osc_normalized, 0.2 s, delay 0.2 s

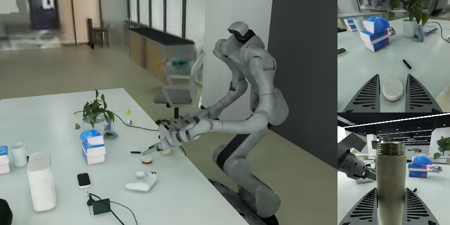R 429 -78 98, 93 31 -20, 32 -95 0, 72. L 557 -13 70, 58 -61 -54, -73 -69 0, 72. Camera 1026 1622 924, -32 -88 -34, -94 34 0

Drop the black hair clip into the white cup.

[0.000, 0.000, 0.000, 0.000, 0.000, 0.000, 0.48, 0.049, -0.098, 0.022, 0.056, 0.045, -0.008, 0.13]
